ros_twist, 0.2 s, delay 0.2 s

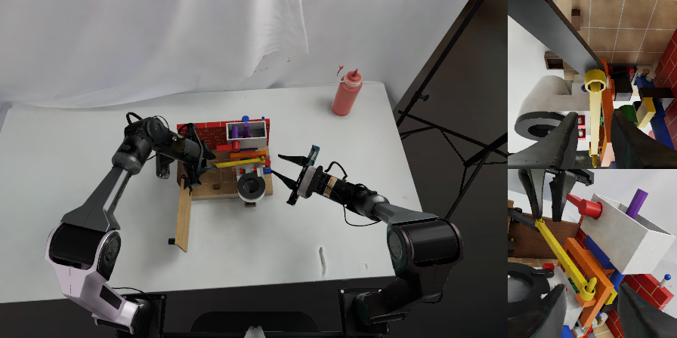R 351 -82 196, 52 85 -12, 81 -43 40, 39. L 367 103 191, 10 -51 -86, 99 11 5, 24. Camera -7 -10 940, 42 0 -91, -3 -100 -1

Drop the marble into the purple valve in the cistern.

right_twist: {linear: {x: 0.128, y: -0.017, z: -0.008}, angular: {x: 0.11, y: 0.39, z: 0.00}}
right_gripper: {position: 0.030}
left_twist: {linear: {x: 0.015, y: -0.022, z: 0.072}, angular: {x: -0.04, y: -0.36, z: -0.16}}
left_gripper: {position: 0.025}
